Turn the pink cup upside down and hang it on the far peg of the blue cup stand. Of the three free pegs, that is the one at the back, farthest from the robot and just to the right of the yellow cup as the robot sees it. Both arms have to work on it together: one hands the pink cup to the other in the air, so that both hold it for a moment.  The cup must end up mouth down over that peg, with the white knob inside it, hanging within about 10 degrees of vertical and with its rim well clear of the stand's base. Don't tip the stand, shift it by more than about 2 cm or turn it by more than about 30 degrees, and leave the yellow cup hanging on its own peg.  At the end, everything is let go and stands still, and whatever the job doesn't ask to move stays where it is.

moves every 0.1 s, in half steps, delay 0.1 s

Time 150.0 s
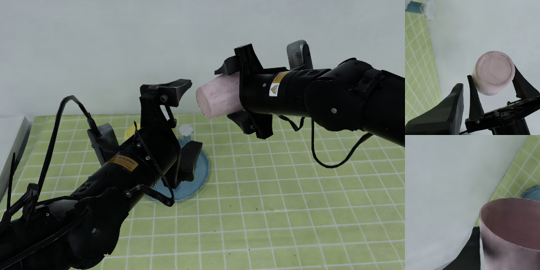C548 R509581349452554569528584454070 L494576332546516588488404524101

R500494502
R500496502
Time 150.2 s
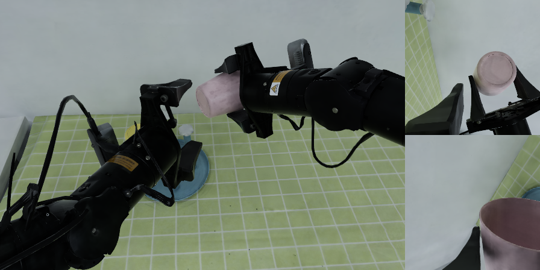C548 R509580349452553569527585454070 L494576332546516588489403524101

R500496502
R500496502
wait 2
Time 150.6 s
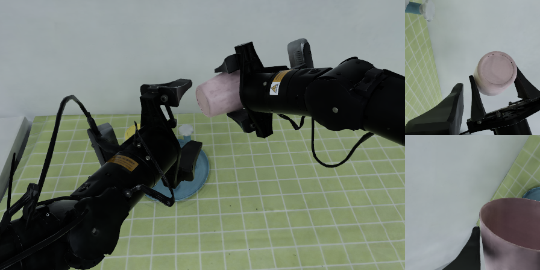C548 R509580349451553570527585454070 L494576332546516588489403523101

hold
hold
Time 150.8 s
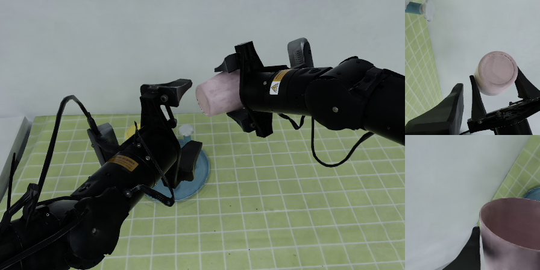C548 R509580349451553570527585455070 L494576332546516588489403523101

hold
L503508516500500498500
L508516531
L516524554499500496500
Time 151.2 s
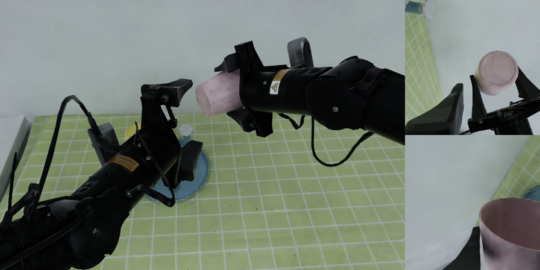C548 R509580349451553570528585455070 L494577332546516587489403524101

L521524571501500494500
L522516565503500495488
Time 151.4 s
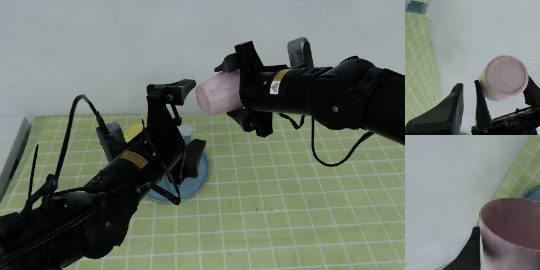C548 R509580349451553570527585455070 L495579336546516587488404525101

L520510555504500497488
L513502536502500498494
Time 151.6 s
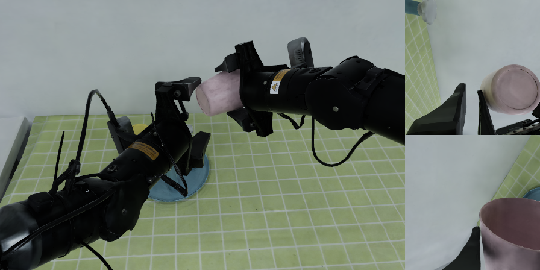C548 R509580349451553570527585455070 L497581341546516587487404524093

L507500527
L503498516
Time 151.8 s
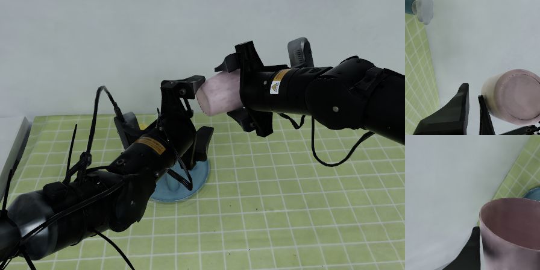C548 R509580349451553570527585455070 L499582344546515587486404524090

L500500512
L499500508500498502460
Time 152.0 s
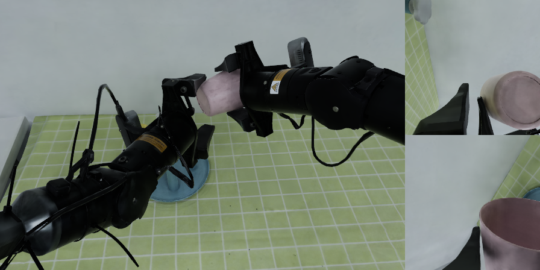C548 R509580349451553570527585455070 L499582345546515587486404524090

L499500508500498502460
L497500507500498500460
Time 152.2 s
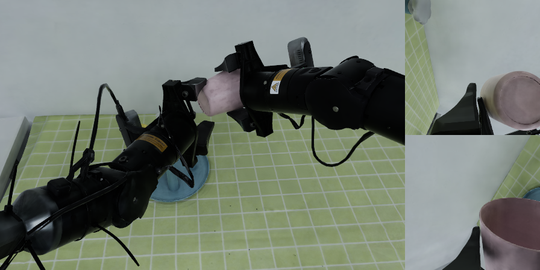C548 R509580349452553570528585455070 L499581345546514588486404523066

L497508505498500500460
L499508504498500500460
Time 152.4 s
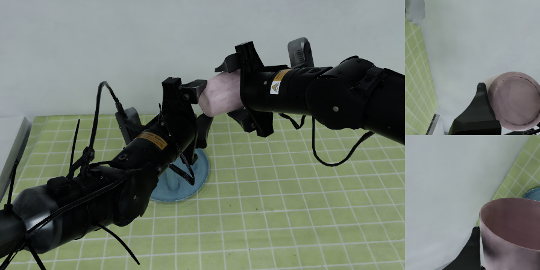C548 R510580349452553570528585455070 L499580345546514588486404522057

L499508504498500500460
L498508502
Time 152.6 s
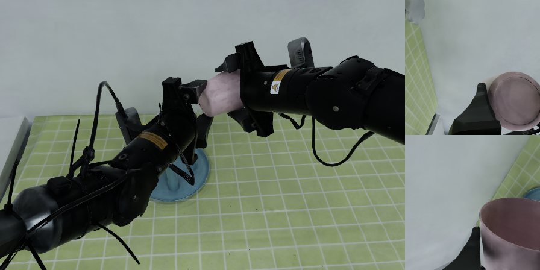C548 R510580349452553570528585455070 L499580345546513588486404522057

L498506502
L498506502
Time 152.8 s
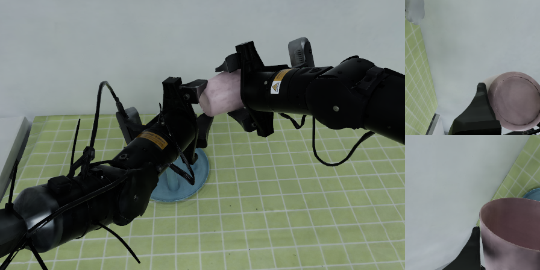C548 R510580349452553570528585455070 L499581345546513588486404522057

L498506500
L498506500
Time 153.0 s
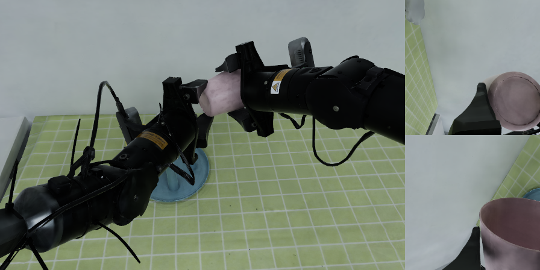C548 R510580350452553570528585455070 L499581346546514588486404522057

L498506500
L498504500
L498504500
R498498498500500502532 L498504500
R500498500500500502532
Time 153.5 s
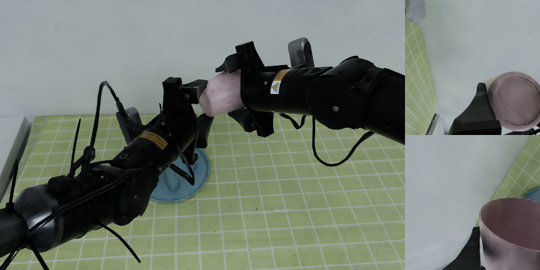C548 R510580350452553570528585454073 L499581346546514588486404523057

R500498500500500500526
R502506498500500498507 L503488495
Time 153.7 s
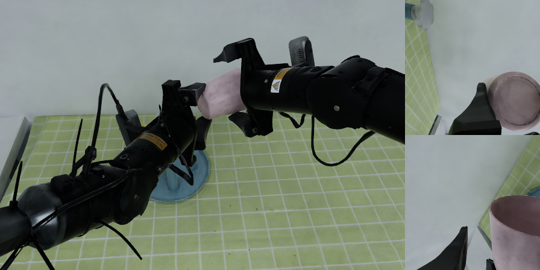C548 R509579350451552570526586455097 L498583346545516588486404525057

R502508498 L505482495
R502508500 L504482497
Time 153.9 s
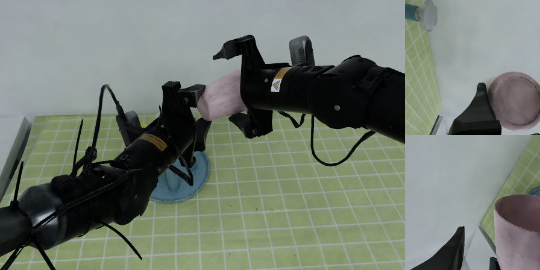C548 R509578350451551570525586455100 L498584346545517588487404525057

R502508500 L502484498
R512498486 L502486498
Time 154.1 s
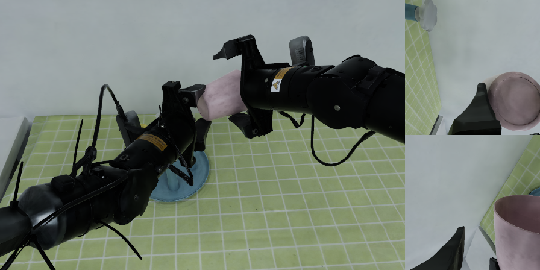C548 R509578350451551570525586455100 L498584346545517588486404525057

R521488472 L502488498
R537470447 L502490500
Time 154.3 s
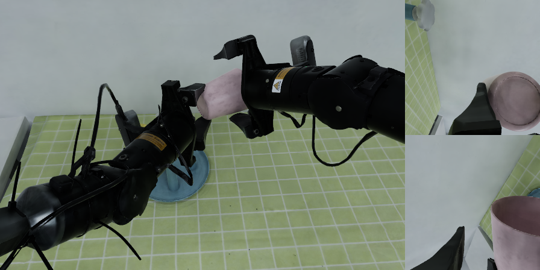C548 R511577348451551571526586455100 L498583346545516588486404524057

R550458430 L502494500
R555454423 L500496500502504510490
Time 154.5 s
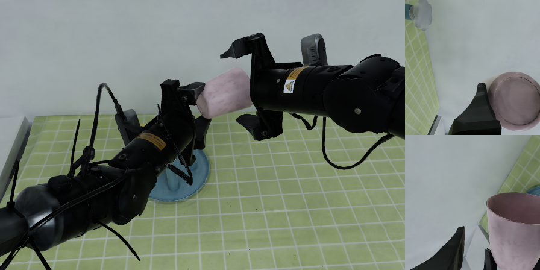C548 R513574345451551571525586456100 L498582346545515588486404524057

R554456425 L496496499501506518490
R542470442 L492496499502512534490
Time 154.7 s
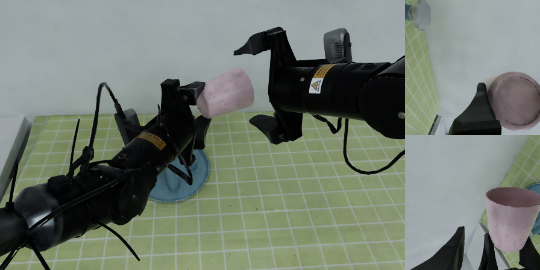C548 R518569338451550571525586456100 L498582346546516587488404524057

R531482456 L488498500502516546490
R518498474495498497500 L482500503504518556490
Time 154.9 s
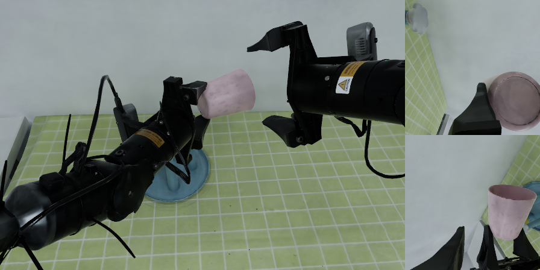C548 R521565334451550571525587457100 L498581345548519586497403523057

R508508486495498497500 L482502501503520562490
R501512494 L480504502504520564490
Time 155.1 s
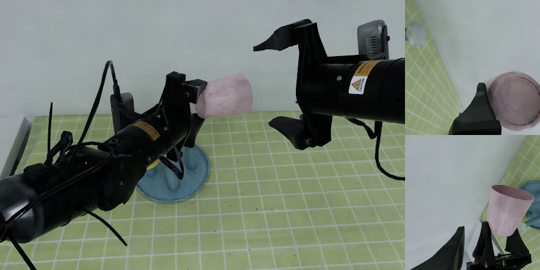C548 R522564332451550571526586457100 L497581346549525583513403521057

R502512498 L480504502504518566490
R502510498 L478506504504518566490
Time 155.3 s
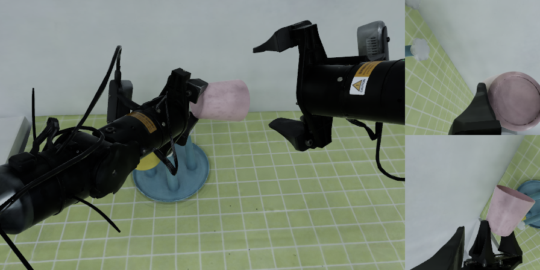C548 R522564331450550571526586457100 L496580345549532581531407518057

R502510498 L478508504502518567490
R502508498 L476508504502518567490
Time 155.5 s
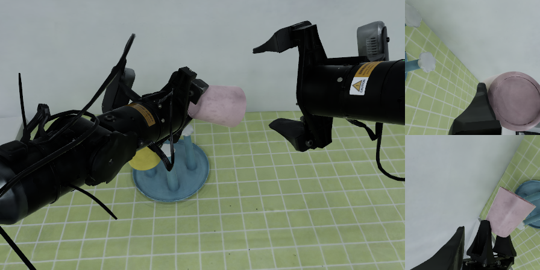C548 R522565331451551571526586456100 L495580346548539579548413515057

R502506500 L476510504502518567490
L477514506500516567490
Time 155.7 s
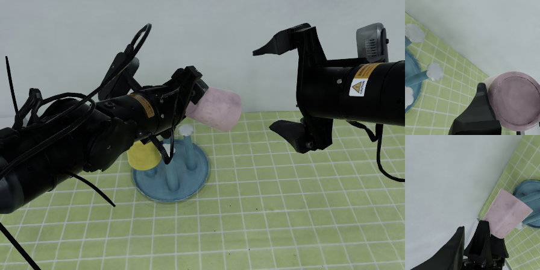C548 R522565331451552570527586456100 L494579346545546577563423510057

L479518506498516569490
L481522506496514570490
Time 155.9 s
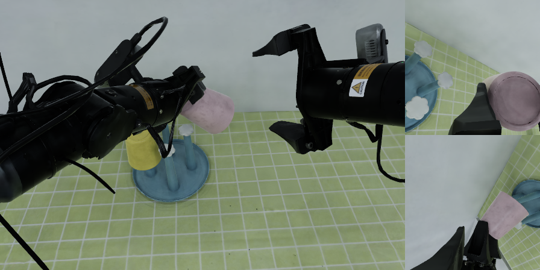C548 R522565331451552570527585456100 L492579346540552575576435505057

L483522505496516570490
L483522505496514570490
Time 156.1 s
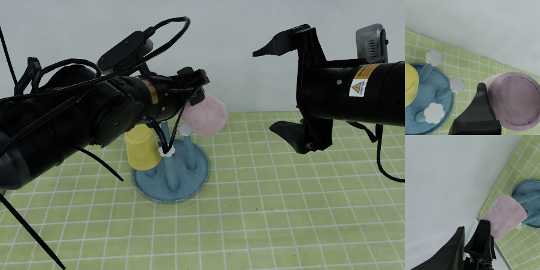C548 R522565331451552570527585456100 L491579347533559574587450501057

L481522506496514570490
L483520505495512564490
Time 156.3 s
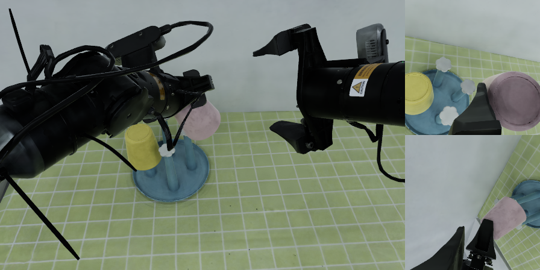C548 R523565331451552570527585456100 L490580347526564572594466497057

L483520505494510558490
L485518505494506546490
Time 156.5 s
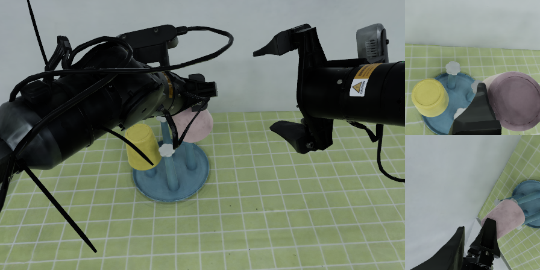C548 R523565331451552570527585456100 L490581347518568571598483492057

L486516502494502536490
L488512502496500521490
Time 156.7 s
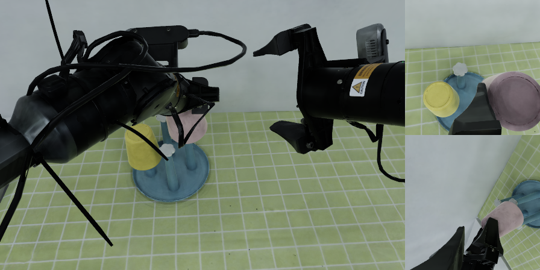C548 R523565331451552570527585456100 L489581348512571570599494490057

L490510502496498513490
L492508501497496507490
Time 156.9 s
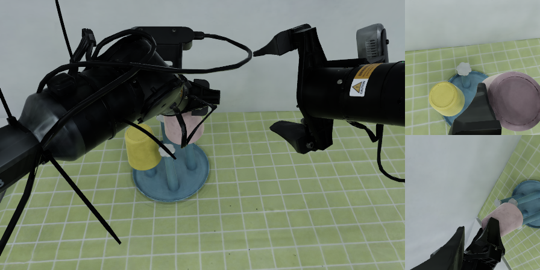C548 R523565331451552570527585456100 L489582348509571569599499489057

L492508501497496505490
L492510501
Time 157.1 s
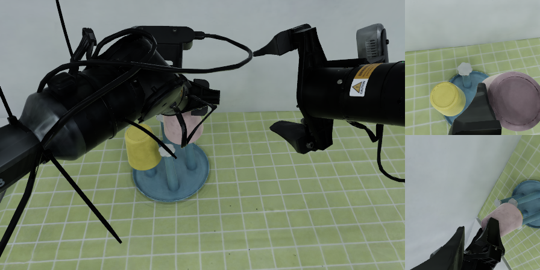C548 R523565331451552570527585456100 L489582348508572569599499489057

L494510503
L494508503
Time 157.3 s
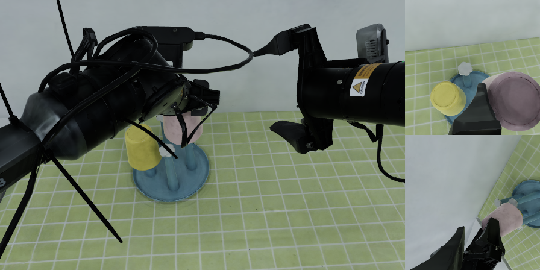C548 R523565331451552570527585456100 L488582348508572569599500489057

L496504501
hold
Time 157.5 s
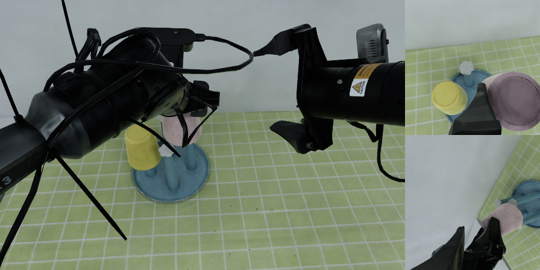C548 R523565331451552570527585456100 L488583348506573569599501490057

hold
hold
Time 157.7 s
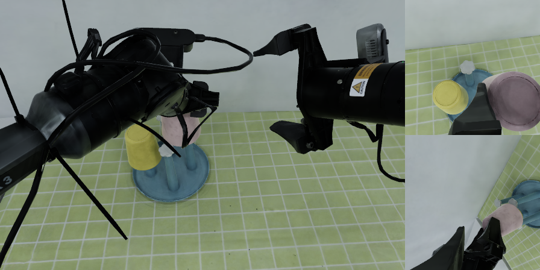C548 R523565331451552570527585456100 L488583348506573568599502490057

hold
L489500518
L480500536
L468502557
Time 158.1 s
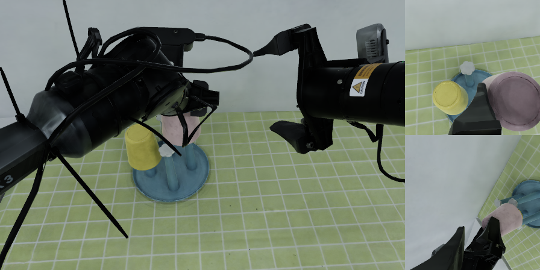C548 R523565331451552570527585456100 L487583349506573569600502490057

L460504570
L461510576
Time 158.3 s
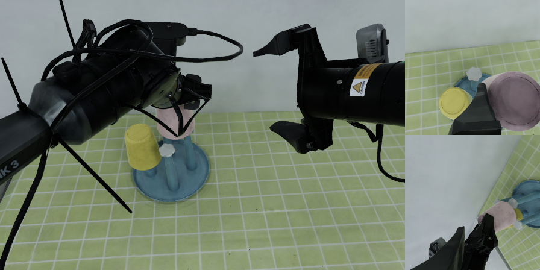C548 R523565331451552570527585456100 L484583354505573568600502491057

L463516576498504498490
L471536566491504497490
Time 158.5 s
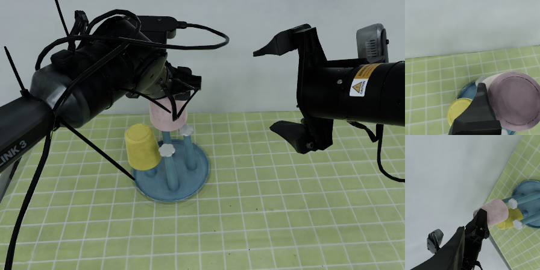C548 R523565331451552570527585456100 L480584360504573568600502491057

L480552557486504499490
L491570538486502499490
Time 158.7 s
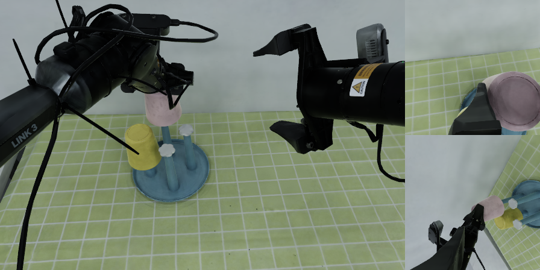C548 R523565331451552570527585456100 L477587365505575566600502491057

L498576521486502499490
L500558510491500497490
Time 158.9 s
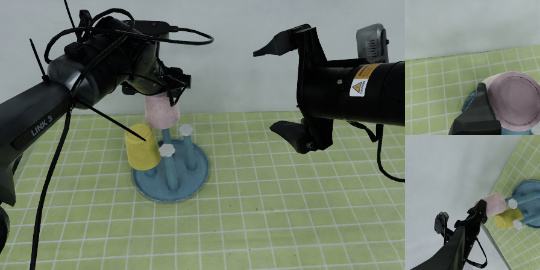C548 R523565331451552570527585456100 L476593368504578562599503490057

L503550506495502497490
L501544504
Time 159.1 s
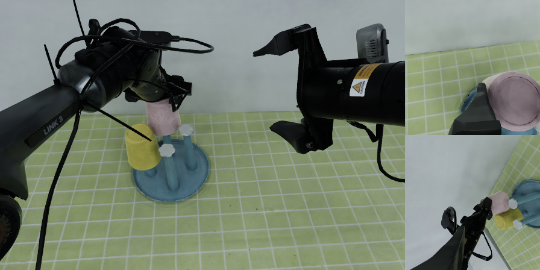C548 R523565331451552570527585456100 L477598369504580560599502490057

L501544504497500496490
L501540504
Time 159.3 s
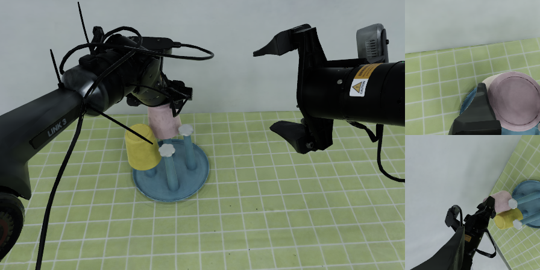C548 R523565331451552570527585456100 L477601369505580560599502489057

L498534502
L496528503
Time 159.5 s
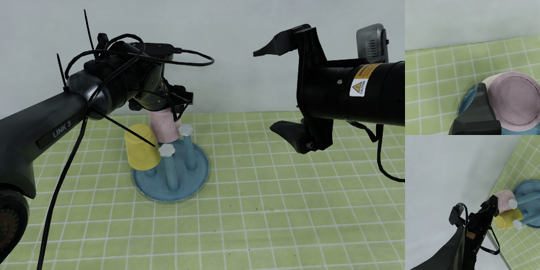C548 R523565331451552570527585456100 L477604369505581559599502489057

L496524503
L496524503
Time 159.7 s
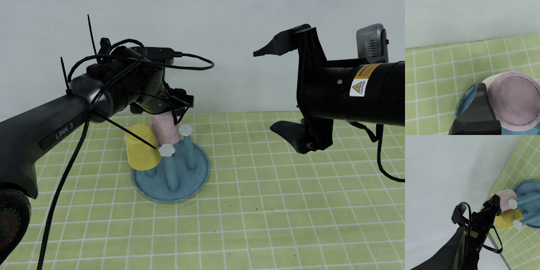C548 R523565331451552570527585456100 L477606369505581559599501489057

L496524501
L494524501
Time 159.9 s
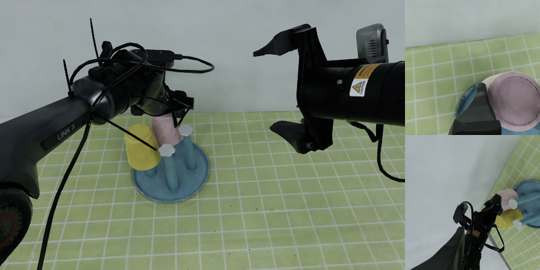C548 R523565331451552570527585456100 L477607369505581559599501489057

L496518501
L496510501
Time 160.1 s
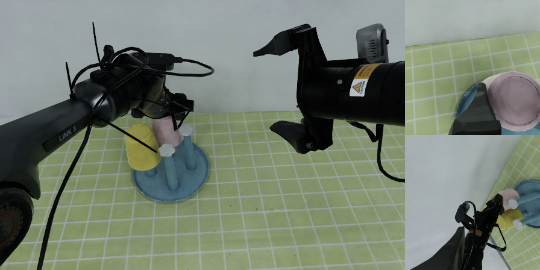C548 R523565331451552570527585456100 L477609369505581559599501489057

L496506501
L496506501
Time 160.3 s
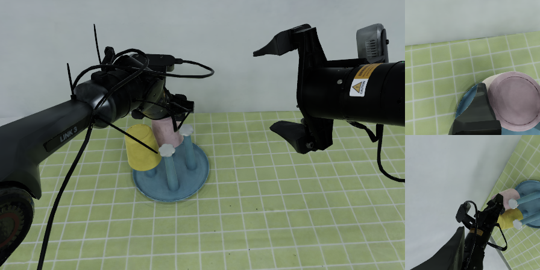C548 R523565331451552570527585456100 L477609369505581559599501489057

L494506501
L496506501
L496504501
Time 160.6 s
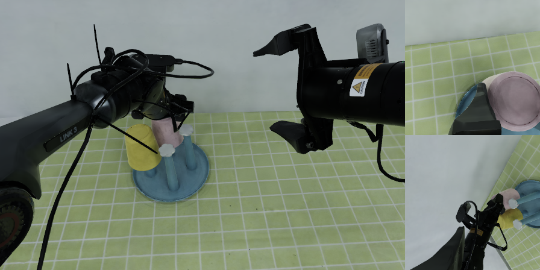C548 R523565331451552570527585456100 L477609369505581559599501489057

L498502500
L498502500
